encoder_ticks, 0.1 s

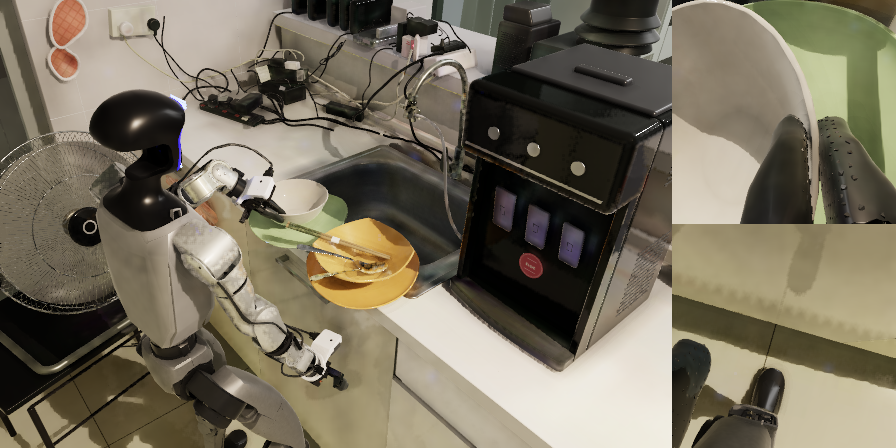R joints -17 -9 -6 79 -6 -4 4, 249 -186 -275, 56 -2 -83, 7 -99 7, 77. L joints -35 20 -35 -37 37 75 -67, 307 10 69, 55 -54 -64, -83 -32 -45, 5. Camera -443 -793 784, 63 54 -56, 65 -76 0
1852,1951,1979,2947,1981,2006,2092,77,1649,2271,1650,1627,2475,2902,1287,5

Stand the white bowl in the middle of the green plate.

1852,1951,1979,2947,1981,2006,2092,77,1650,2268,1652,1634,2480,2905,1292,0
